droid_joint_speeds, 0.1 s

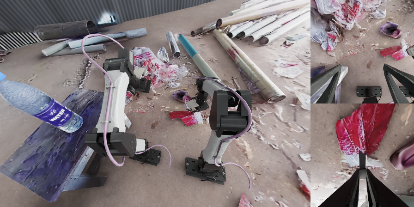R joints 8 108 79 -62 0 -108, 338 -123 80, -1 -1 -100, 90 44 -1, 13. L joints 13 75 92 -80 5 12, 275 220 304, 45 1 -89, 1 -100 -1, 90. Camera -93 -7 707, 56 24 -80, 24 -96 -12

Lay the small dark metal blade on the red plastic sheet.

[0.00, 0.10, -0.19, 0.32, 0.00, 0.00, 0.91, 0.00, 0.00, 0.00, 0.00, 0.00, 0.00, 0.00]
